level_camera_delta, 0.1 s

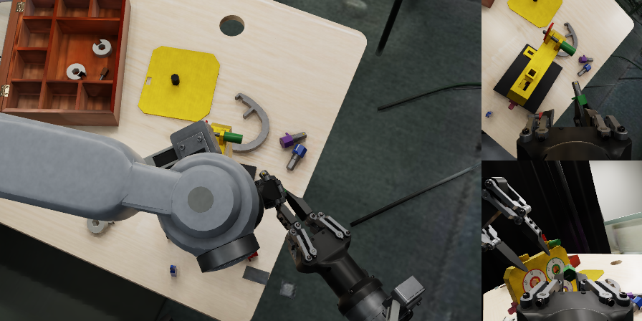R 57 869 309, -58 3 81, 77 33 54, 19. L 23 825 284, 19 92 33, 89 -30 33, 48. Camera 1015, 0 92 39, 100 0 0

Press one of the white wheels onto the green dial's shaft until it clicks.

R501500505499494500481 L491501486499506498501
